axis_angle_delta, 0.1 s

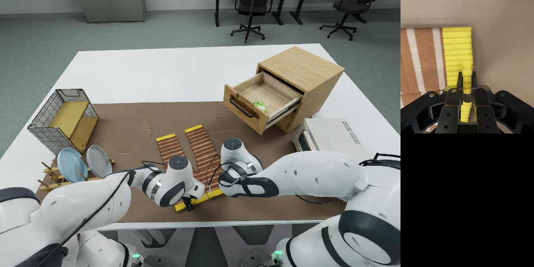R 283 -124 23, -10 -4 -99, -92 -37 10, 12. L 212 81 22, -8 -3 -100, -93 -35 8, 12. Camera -123 12 956, 64 0 -77, -2 -100 -2

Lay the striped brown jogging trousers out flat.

right position: 0.2 0.0 -0.3; rotation: 0.27 -0.56 -0.78 1.0; gripper: 0.0
left position: -0.2 -0.6 -0.3; rotation: 0.35 -0.43 0.83 0.4; gripper: 0.0
